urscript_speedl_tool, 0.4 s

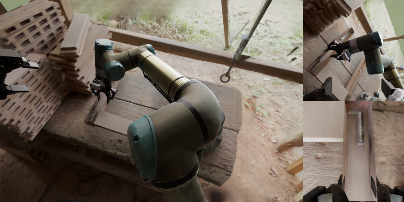R -261 682 482, -22 95 -23, -95 -16 26, 51. L -336 318 302, 48 67 57, 64 -71 29, 88. Camera 761, 0 82 57, 100 0 0

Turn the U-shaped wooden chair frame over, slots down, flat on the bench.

speedl(in_tool([-0.025, -0.001, 0.090, 0.25, 0.00, 0.07]), a=5) # right
rq_move(223) # right
speedl(in_tool([0.000, 0.000, 0.000, 0.00, 0.00, 0.00]), a=5) # left
rq_move(0) # left
